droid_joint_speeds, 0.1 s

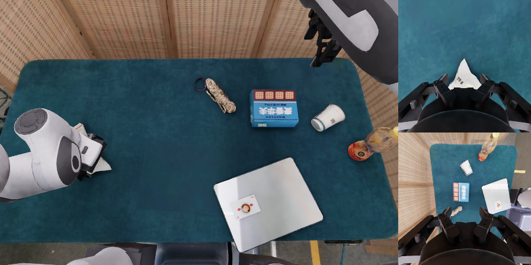R joints -22 -1 22 -106 0 105 40, 560 -243 391, 0 0 -100, -99 -10 0, 74. L joints 2 -1 17 -166 -1 165 79, 323 360 65, 0 -1 -100, -97 25 0, 85. Camera 133 -20 868, 37 5 -93, 9 -100 -2

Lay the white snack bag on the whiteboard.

[0.00, 0.00, 0.00, 0.00, 0.00, 0.00, 0.00, 0.12, -0.02, 0.19, -0.07, 0.03, -0.32, 0.14, 0.22, 0.00]
